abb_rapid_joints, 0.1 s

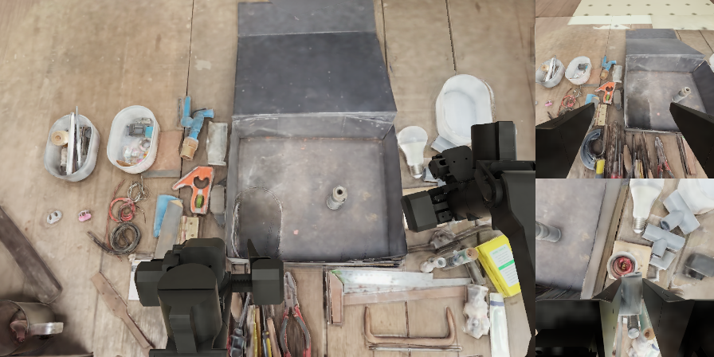R joints -1 123 113 -69 -5 -15, 460 -179 123, 19 8 -98, 26 -96 -3, 19. L joints 1 71 73 -44 -1 0, 357 197 278, 75 3 -66, 3 -100 -1, 86. Camera 272 95 895, 29 5 -96, 1 -100 -5
T_ROB_R: MoveAbsJ [-0.7,122.9,112.9,-68.9,-5.1,-15.2], vmax, fine, tool0;
T_ROB_R: g_MoveTo 18.9;
T_ROB_L: MoveAbsJ [0.7,71.2,73.2,-43.6,-0.7,0.1], vmax, fine, tool0;
T_ROB_L: g_MoveTo 85.6;

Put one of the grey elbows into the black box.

T_ROB_R: MoveAbsJ [8.6,122.2,114.8,-70.3,-2.5,-3.2], vmax, fine, tool0;
T_ROB_R: g_MoveTo 0.0;
